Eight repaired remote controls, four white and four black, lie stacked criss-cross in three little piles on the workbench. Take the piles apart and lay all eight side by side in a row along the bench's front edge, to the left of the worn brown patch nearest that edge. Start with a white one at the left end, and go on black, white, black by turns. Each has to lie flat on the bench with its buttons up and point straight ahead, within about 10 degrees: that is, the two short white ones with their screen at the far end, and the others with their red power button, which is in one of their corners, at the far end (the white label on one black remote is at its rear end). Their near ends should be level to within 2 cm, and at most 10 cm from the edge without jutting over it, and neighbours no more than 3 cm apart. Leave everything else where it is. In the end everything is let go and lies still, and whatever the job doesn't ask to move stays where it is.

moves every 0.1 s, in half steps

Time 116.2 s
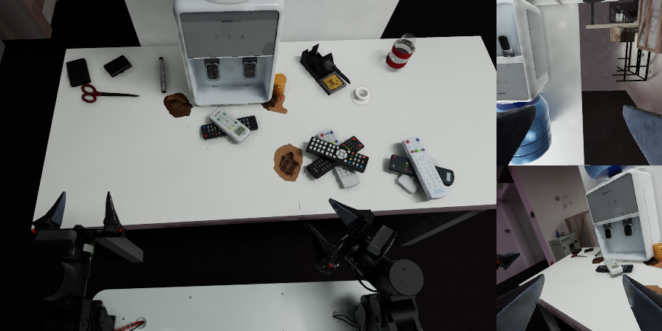C566 R538672306430492571565532569088 L419671313496501600400496496088

R517504510497510494487
R536508518492522487487
R573514536485542474491
R602522551478556464500
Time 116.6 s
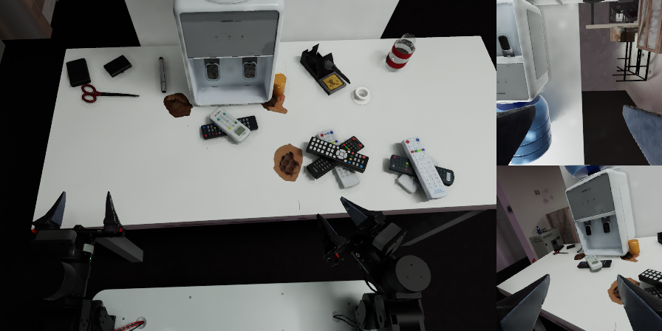C566 R548674310443503582579529553075 L419671313496501600400496496088

R624532562467558458500
R630536563461554456500
R630532563457542457500
R630530561455534459500
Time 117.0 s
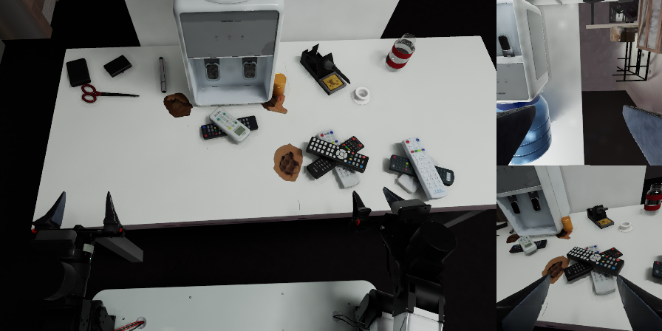C566 R572680323479538590597516516075 L419671313496501600400496496088

R630528560453522461500
R630528560452512465500
R627530558448502472500
R627530558447494476500
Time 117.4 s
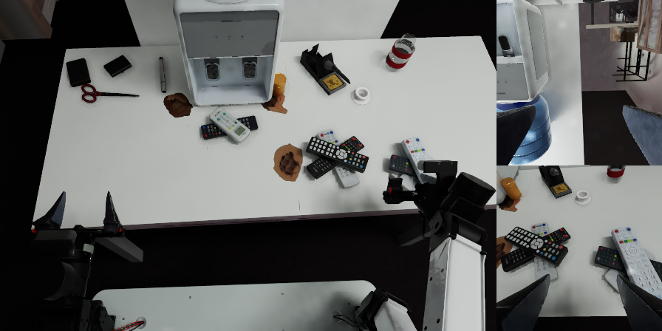C566 R597686335495568573600501505075 L419671313496501600400496496088

R623534554446486482500
R621536550446480488500
R601538539453478495500
R582536531460478499500
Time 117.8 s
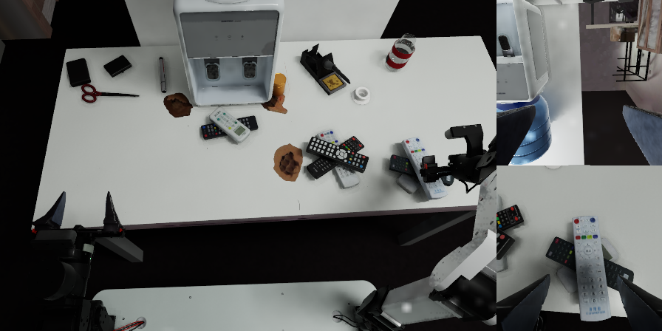C566 R618692345495586550599497514075 L419671313496501600400496496088

R550530516472482501500
R529526507480486502500
R510514499490492501500
R502504496
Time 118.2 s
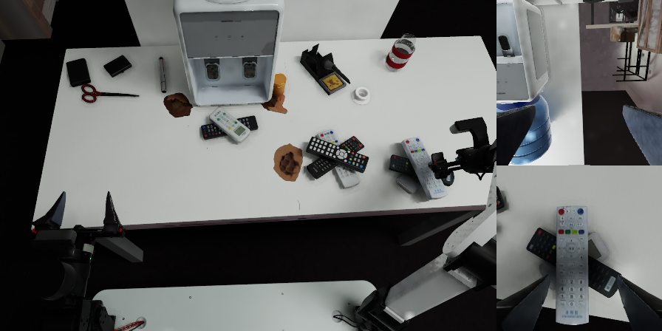C566 R626697348491592537597501523075 L419671313496501600400496496088

R498496496
R498496496
R498496496
R498496496
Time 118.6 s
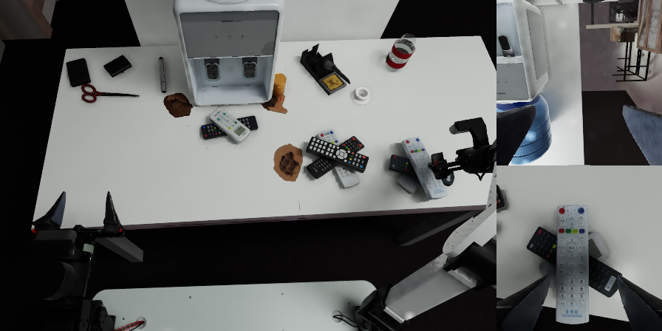C566 R626697348491592537597501523075 L419671313496501600400496496088

R498496498
hold
hold
hold
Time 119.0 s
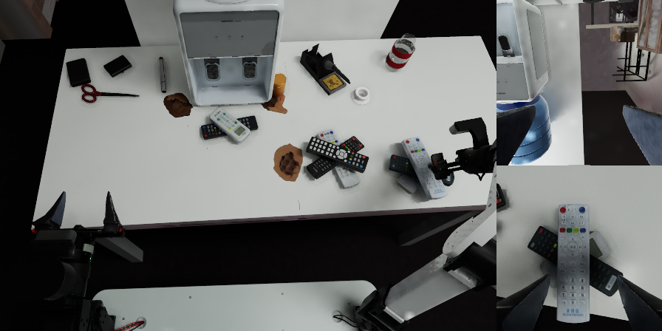C566 R625697347490593536597501523075 L419671313496501600400496496088

hold
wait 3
R490522503504500502500
R479544508508498501500
R476560515510498503500
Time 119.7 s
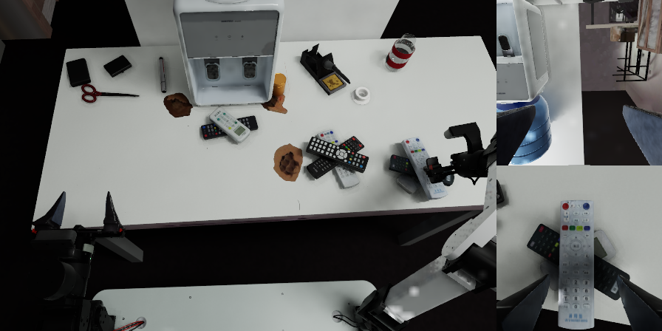C566 R623702347490592538597501524075 L419671313496501600400496496088

R478562521512498501500
R490546519510500501500
R496534517
R500524514504502502486
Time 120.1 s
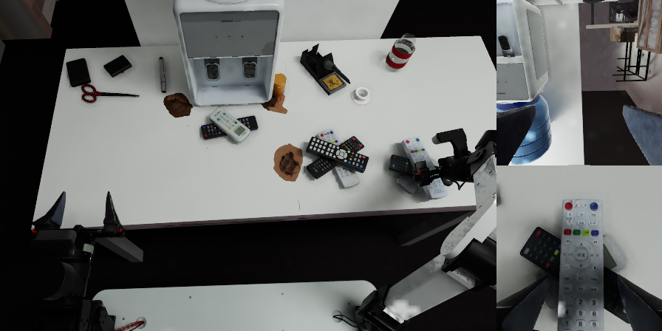C566 R622709349490590542597499525075 L419671313496501600400496496088

R497522506500500502486
R494516505500500502460
R494514503500500502460
R496512502500500502460
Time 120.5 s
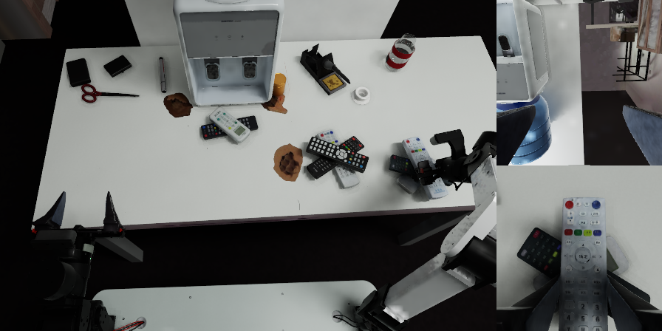C566 R621711350490590543597499525049 L419671313496501600400496496088

R498510502498500502460
R498496500498500502460
R496482500498500502460
R462468498496502502490
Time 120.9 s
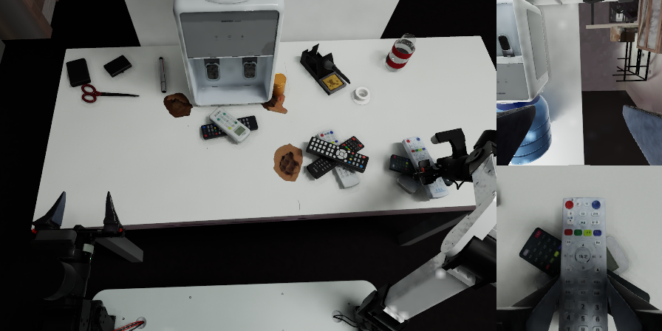C566 R621709350489590542597500525049 L419671313496501600400496496088

R427458498494504503490
R383464495490504503490
R360480490486504504490
R352490487486504502490
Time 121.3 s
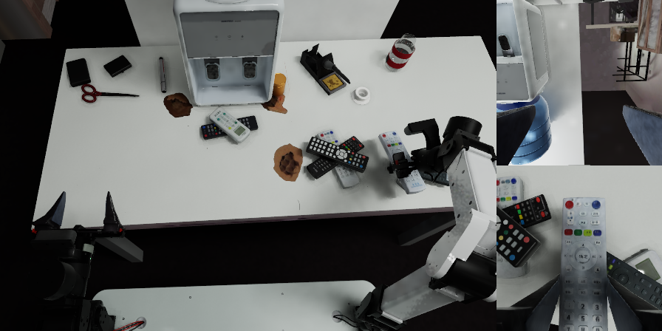C566 R602702350489592538597501526049 L419671313496501600400496496088

R354492489488504499490
R356494488490504499490
R356496488492502499490
R356496490494502497490
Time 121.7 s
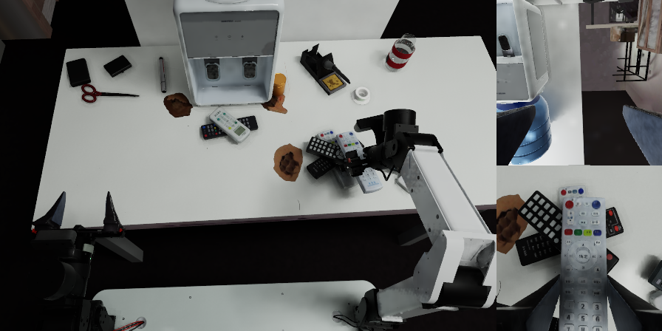C566 R569700348488594532596502529049 L419671313496501600400496496088

R358496492496502496490
R358496494498502496490
R359498496500504496490
R358502494502506496490
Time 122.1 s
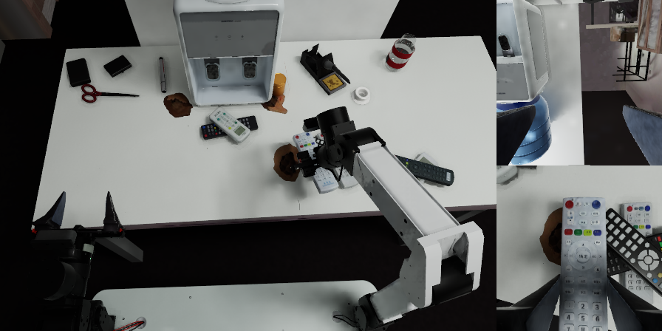C566 R545699346489595530595500532049 L419671313496501600400496496088

R357500496504508496490
R357502498506512497490
R359502498508514499490
R361506498508518501490
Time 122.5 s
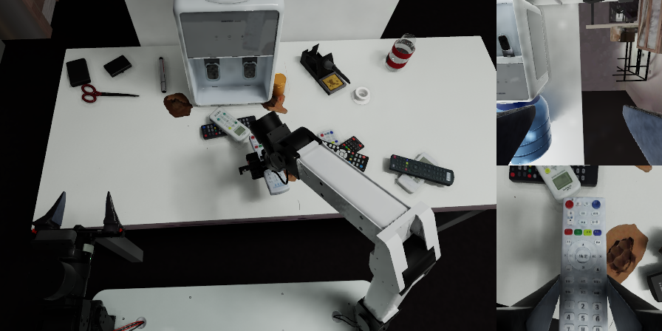C566 R512698344490594533595499531049 L419671313496501600400496496088

R359508500510520501490
R359514500510522501490
R361518500510524503490
R365528497512526503490
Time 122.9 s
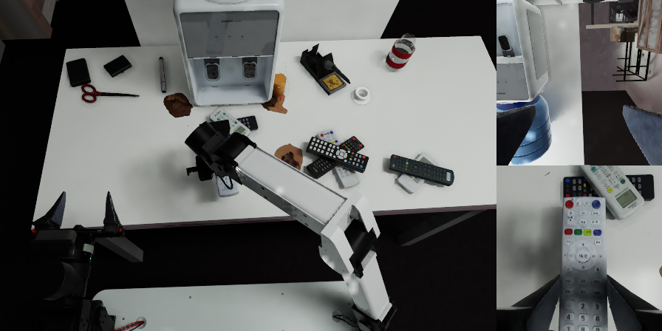C566 R483701343491592539598500522049 L419671313496501600400496496088

R367538499512528503490
R398556502510526499490
R426568501508522497490
R470562505505516493490
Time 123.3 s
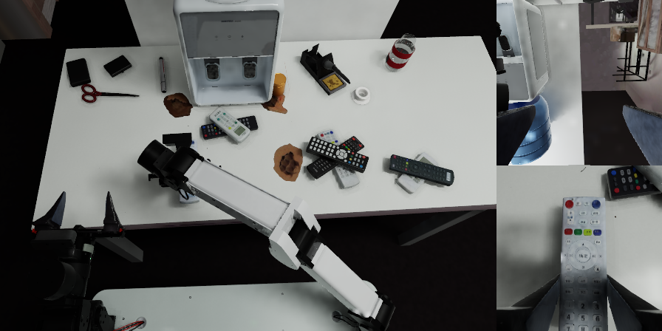C566 R463712342495590543599500511049 L419671313496501600400496496088

R493548509503510494490
R505522509504506496490
R505506511506504497490
R503500510506504499490
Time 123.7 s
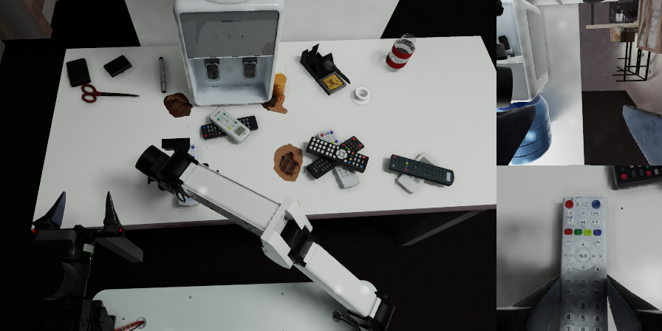C566 R462716342498591542600499509049 L419671313496501600400496496088

R503500510506504499490
R503500510506504499490
R503500510506504499490
R503498508506502499490
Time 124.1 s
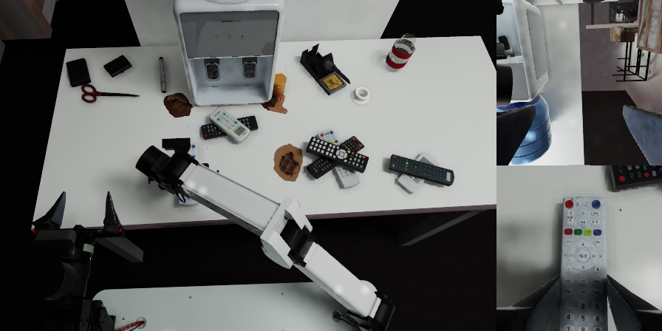C566 R462717343498590543600498508049 L419671313496501600400496496088

R502498504
hold
R498492502
R498494502
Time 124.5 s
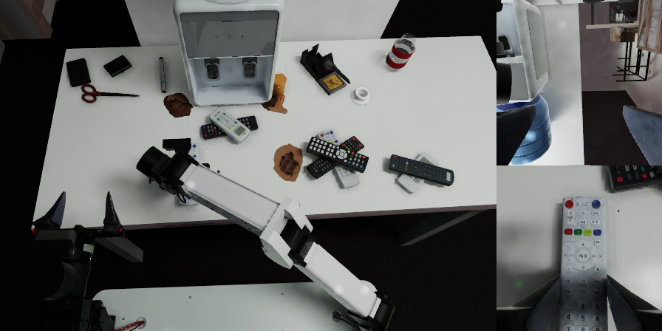C566 R463717343499590544600498507049 L419671313496501600400496496088

hold
hold
hold
hold
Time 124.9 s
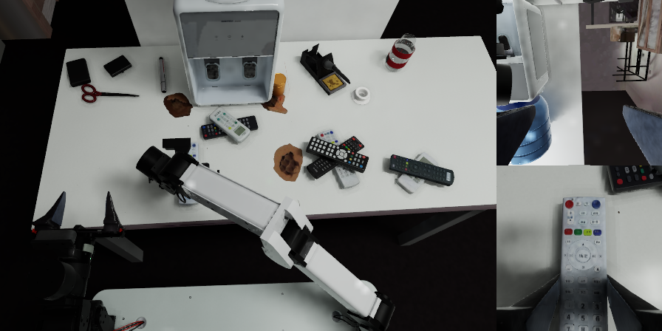C566 R463717343498589545600498507049 L419671313496501600400496496088

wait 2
R500510496
R501518494
R500518496
R498512498
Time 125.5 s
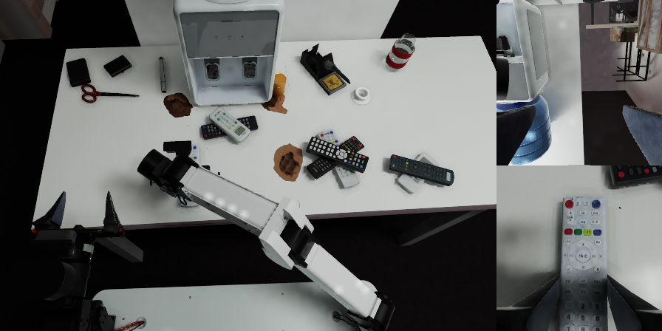C566 R463719342499589545600497507049 L419671313496501600400496496088

R498506498500500502514
R498508498498500502512
R498494498498500500510
R500478498
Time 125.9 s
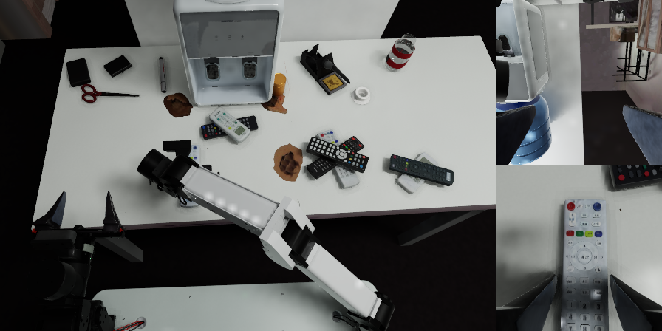C566 R463718343498589546600499507059 L419671313496501600400496496088

R513444511496494500515
R529422523492486497515
R562428563487462495509
R589446592483442494500
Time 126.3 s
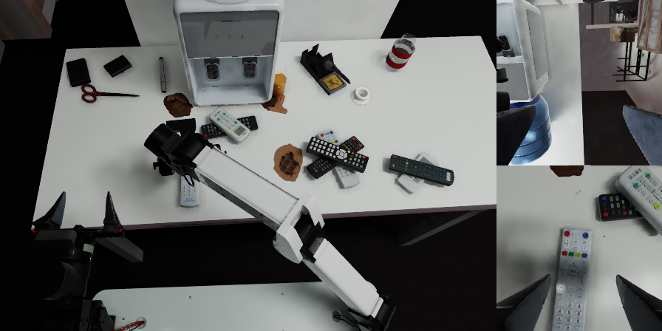C566 R466704348493590544599500516074 L419671313496501600400496496088

R602484613485430496500
R600504613492422499500
R577508594500424504500
R562504579507428505500
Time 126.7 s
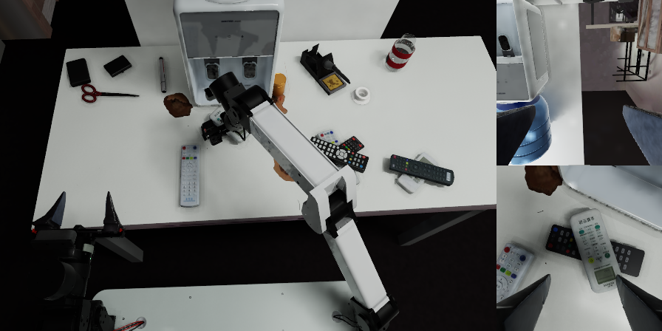C566 R489702372480592533586500551074 L419671313496501600400496496088

R534502554507444507500
R518504536505458507500
R501514512500474504500
R490514497496486504500
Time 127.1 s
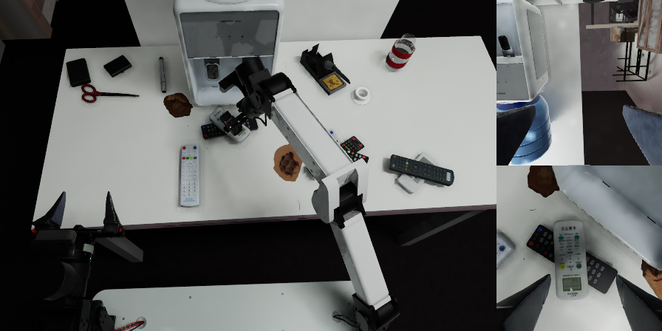C566 R496701381470590532571498571074 L419671313496501600400496496088

R485510494496492504500
R487510493494494505500
R487512493494496505500
R489514491494496503500
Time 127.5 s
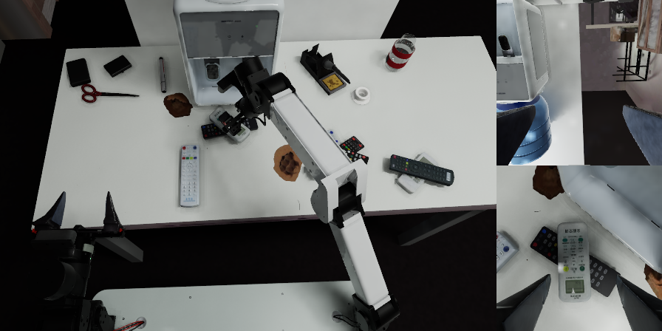C566 R494701381468590531569499573074 L419671313496501600400496496088

R495512493
R498508496
R498504496
hold
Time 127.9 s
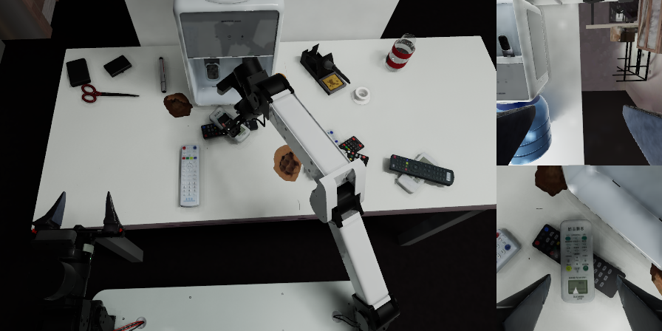C566 R494703380468590529568501573074 L419671313496501600400496496088

hold
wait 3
R494520499502496500500
R486540498502492500500
R482552502502492500500
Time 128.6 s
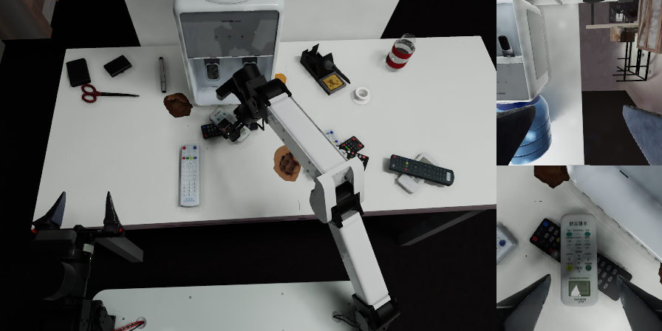C566 R493708379468591527566501575074 L419671313496501600400496496088

R479548506504492502500
R487544508
R493534507
R495518509502500502487
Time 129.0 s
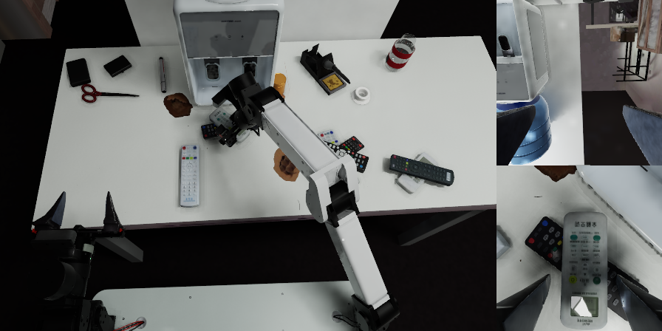C566 R490715380467590527564500577071 L419671313496501600400496496088

R497512506502500502487
R498512502502500500460
R500510502500500500460
R500506502500500500460
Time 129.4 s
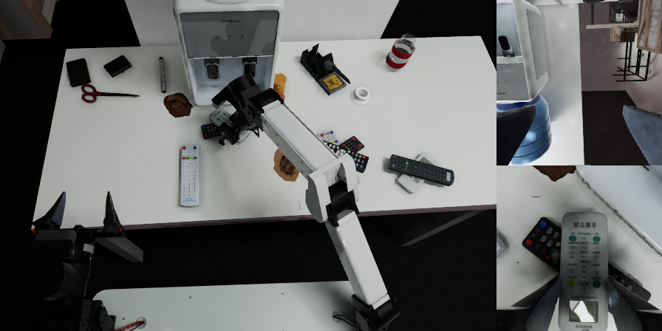C566 R490716380467590528564500577050 L419671313496501600400496496088

R498504502500500500460
R498490502500500500460
R500478500
R506458467496518498490
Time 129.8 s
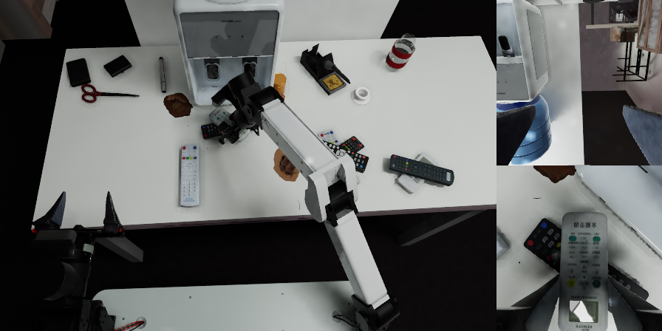C566 R491715379467591527565501576050 L419671313496501600400496496088

R511442436494536497490
R516448395493562495490
R517460371498580496490
R524484360504588498490
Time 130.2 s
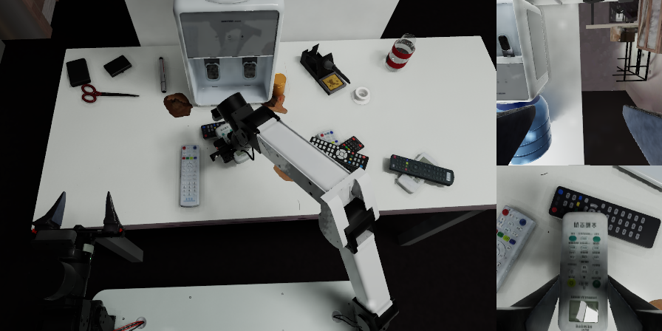C566 R494708357483594530587500550050 L419671313496501600400496496088

R527496364510588501490
R524516395517572506490
R521534421521558508490
R514540466517538506490
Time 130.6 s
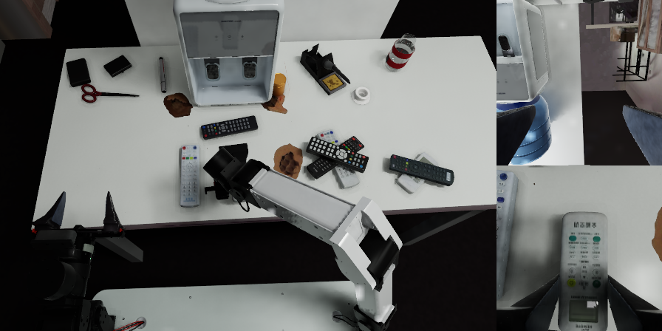C566 R497712336496592539599497517050 L419671313496501600400496496088

R507534495513520505490
R504512516510510503490
R506504513508506499490
R507498511506506499490
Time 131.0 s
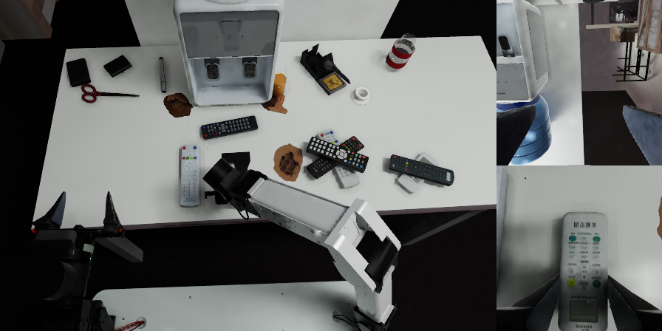C566 R497716334496591542600499510050 L419671313496501600400496496088

R507498509506504499490
R507498509506504497490
R507498509506504497490
R505498507
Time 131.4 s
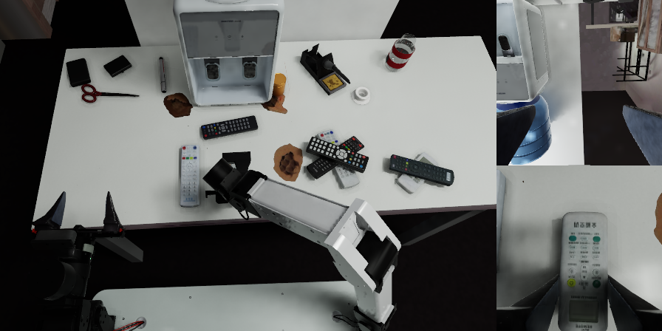C566 R498716335498590544600499509050 L419671313496501600400496496088

R502498504
hold
hold
hold
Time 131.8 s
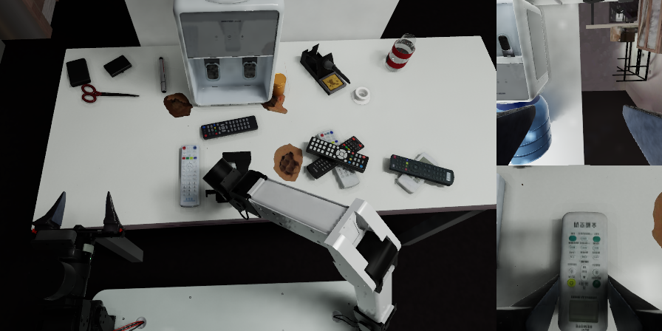C566 R498716335498589545600498508050 L419671313496501600400496496088

R500510498496500504490 L513504505494506497487
R500520496493498507490 L525510507487510491487
R498520496493498507490 L550518516472520485493
R494516497496498504490 L569524522461528478500
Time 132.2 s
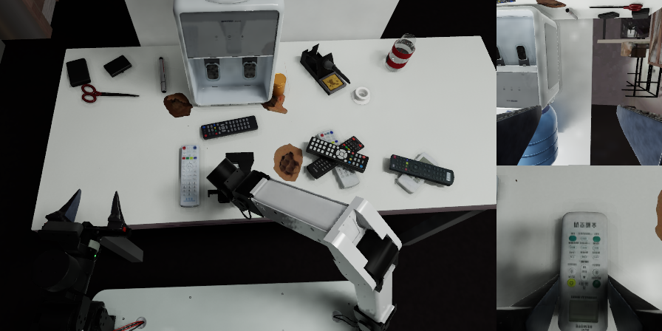C566 R499718335496590543600501507050 L425674315506514599400502506076

R494510497498498502514 L588532528447530476500
R496508496498496502512 L600538531441532477500
R495490494498496502510 L604540530435526481500
R497476494 L604542530434520485500
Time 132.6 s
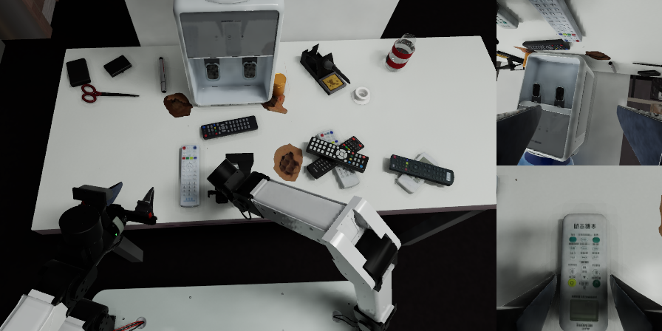C566 R499718335496590544600501507060 L444681321527548583404519520076

R512438501492508503513 L606540528435514491500
R527408507489520505513 L602542527435508497500
R575410522479556512508 L600542527434502504500
R614430529468584518500 L598542525435498510500
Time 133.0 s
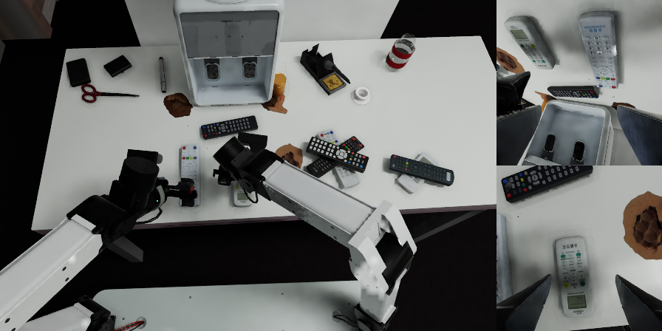C566 R506703340500592539599507485072 L465688328532577555405527517076

R639462532462604518500 L595544523437494515500
R638478530464610518500 L593546519438490521500
R630496527466612518500 L587546518442486525500
R626502528466614518500 L580546515445486529500
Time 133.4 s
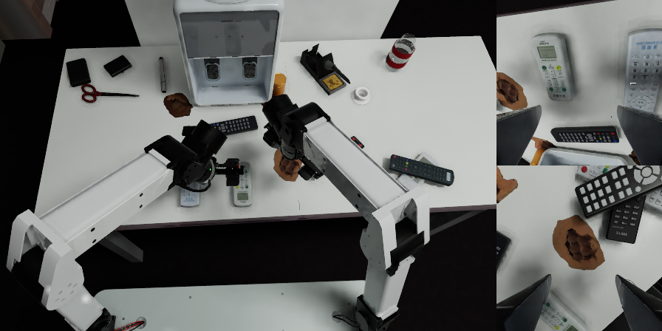C566 R533698350509598518564508423072 L485696334519595524402519504076

R622502530468616516500 L566540511453486530500
R620500528468616516500 L551536504461488529500
R605500520471604513500 L532528498471490524500
R592500515473592511500 L522524495476490521500
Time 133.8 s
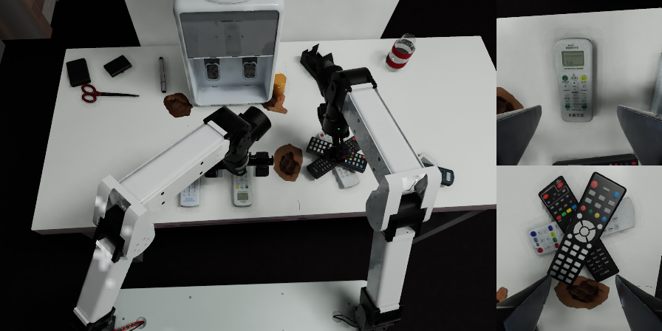C566 R556697358507600498498498400072 L497704338505600504400505496076

R559500505479566508500 L509518493484492516500
R534500498483546506500 L501514492489496511500
R511500491487522506500 L495504493493498507500
R497500488491508505500 L493498495
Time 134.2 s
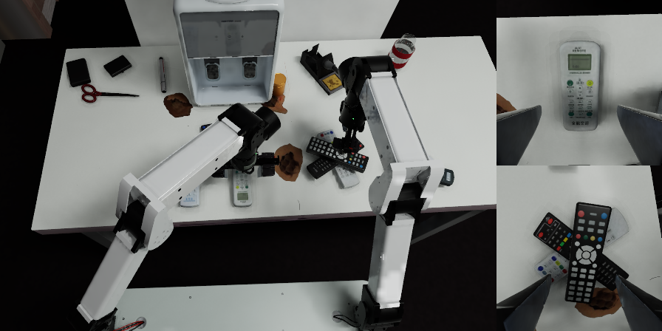C566 R563697361504599490473492404072 L499706338500600499400500494076

R492500487493502505500 L491498493
R493500489494500503500 L491498493
R493500489494500503500 L493498495
R493500491494500503500 L493498495
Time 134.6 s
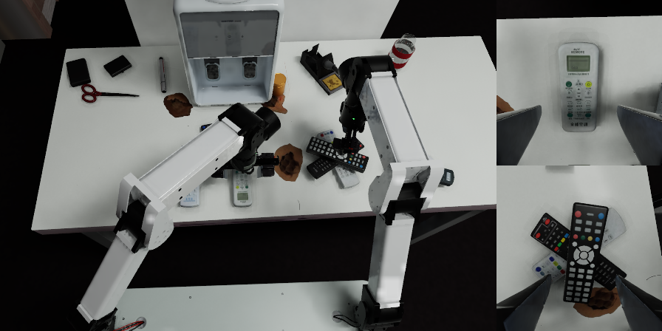C566 R563697360503599489472490404072 L498706337499600498400499493076

R495500493 L493496495
R497502494 L496498496
hold
hold
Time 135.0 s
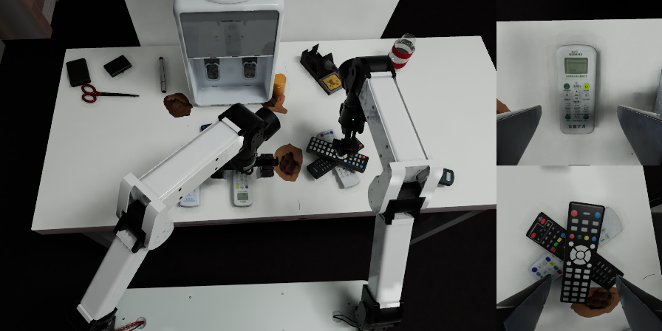C566 R563698359502599487472488405072 L498706337499600497400498493076

hold
hold
R500522500501510490500 L500520502
R498544502500518480500 L502544502
R501556506503520475500 L505560506
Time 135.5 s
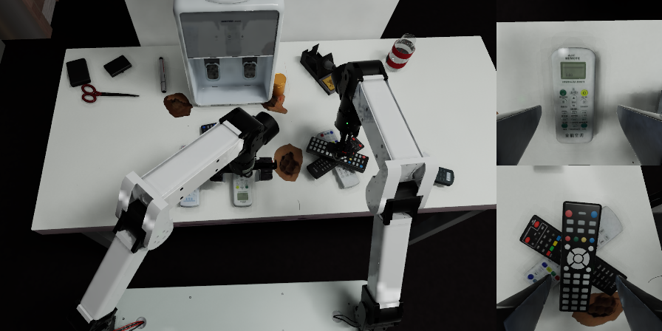C566 R562702358508599485466489407072 L497712336497600496400497493076

R505560506504516479500 L507560507
R509550505503510488500 L507546507
R511536507503506494500 L505538506
R507522505504502496487 L502526504502500500486
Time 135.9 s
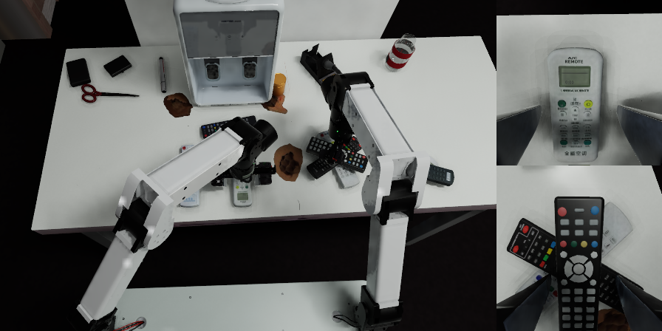C566 R562710358513598485461491409072 L498718337498600497400498493076

R507516505502500496487 L502522504502500500486
R507510505502500498460 L502516502502500500460
R506508503502500498460 L502512502500500500460
R506506501500500498460 L502508502500500500460
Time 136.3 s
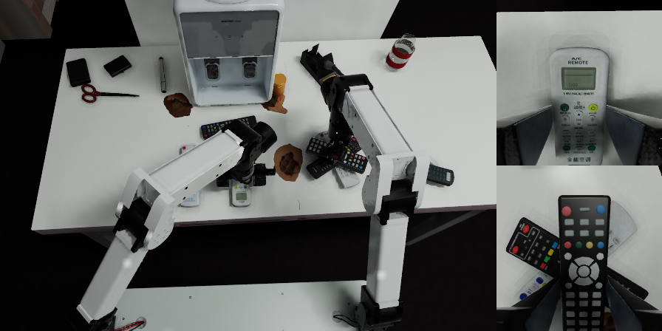C566 R562712358514598486460493409048 L497720337498600498400498493050

R506506501500500498460 L502508500500500500460
R506496501500500498460 L502494500500500500460
R506488501500500498460 L502480500500500500460
R494470499500492498490 L470458497500476500490
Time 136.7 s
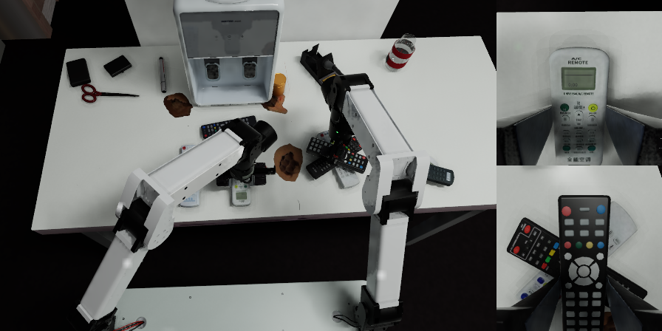C566 R562712358514598486460492409048 L497719337498600498400498492050

R481456494500482500490 L437444495500452500490
R442460485500454502490 L393448496500416500490
R409464476502428504490 L369462497502394498490
R386472475503412506490 L361482496500382498490
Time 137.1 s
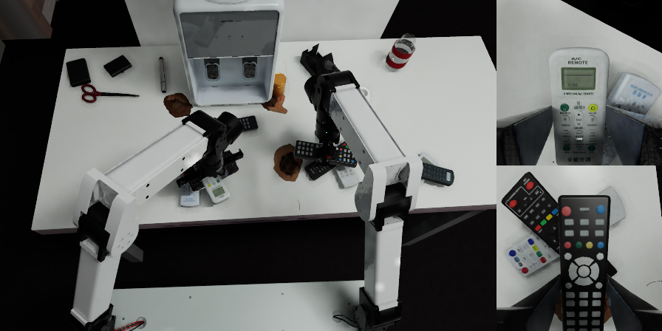C566 R550705355515598490490492401048 L476711335498600497418496442050

R383482477503408508490 L367488497502380498490
R387490481503410508490 L375492496504382498490
R387492479503410508490 L377494494502382498490
R383494479505410506490 L379496496502382498490
